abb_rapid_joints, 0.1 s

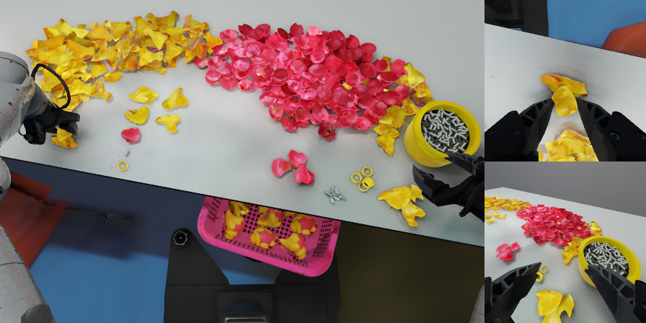R joints -111 -69 137 -113 -1 37 69, 359 -397 148, 75 33 -57, 38 -92 -4, 79. L joints 3 -50 52 -34 74 -54 26, 488 483 17, 2 3 -100, 0 100 3, 35. Camera 129 1 853, 32 1 -95, 1 -100 -1
T_ROB_R: MoveAbsJ [-110.6,-68.6,137.0,-112.8,-1.1,36.7,69.4], vmax, fine, tool0;
T_ROB_R: g_MoveTo 78.8;
T_ROB_L: MoveAbsJ [3.3,-49.8,52.4,-33.6,74.3,-53.9,26.0], vmax, fine, tool0;
T_ROB_L: g_MoveTo 35.3;

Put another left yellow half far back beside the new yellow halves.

T_ROB_L: MoveAbsJ [-0.6,-48.0,52.5,-37.4,74.7,-55.4,24.5], vmax, fine, tool0;
T_ROB_L: g_MoveTo 0.0;
